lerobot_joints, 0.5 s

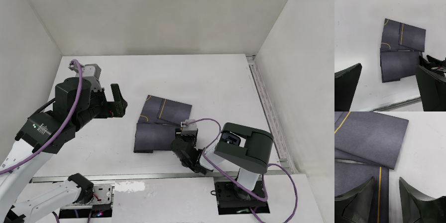R joints 63 104 22 49 59 28, 263 -100 29, 96 -2 -30, -1 -100 2, 40. L joints -35 54 68 -45 -13 -25, 249 168 309, 82 -27 -51, -16 -96 25, 86. Camera -107 2 856, 50 -3 -87, -3 -100 1
{"right_j1.pos": 62.6, "right_j2.pos": 103.9, "right_j3.pos": 21.7, "right_j4.pos": 49.1, "right_j5.pos": 59.0, "right_j6.pos": 28.1, "right_grip.pos": 46, "left_j1.pos": -34.8, "left_j2.pos": 53.8, "left_j3.pos": 68.2, "left_j4.pos": -44.9, "left_j5.pos": -12.5, "left_j6.pos": -24.8, "left_grip.pos": 99}

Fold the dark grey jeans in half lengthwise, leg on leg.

{"right_j1.pos": 62.6, "right_j2.pos": 109.5, "right_j3.pos": 21.0, "right_j4.pos": 56.8, "right_j5.pos": 59.1, "right_j6.pos": 27.8, "right_grip.pos": 45, "left_j1.pos": -34.8, "left_j2.pos": 53.8, "left_j3.pos": 68.2, "left_j4.pos": -44.9, "left_j5.pos": -12.5, "left_j6.pos": -24.8, "left_grip.pos": 99}
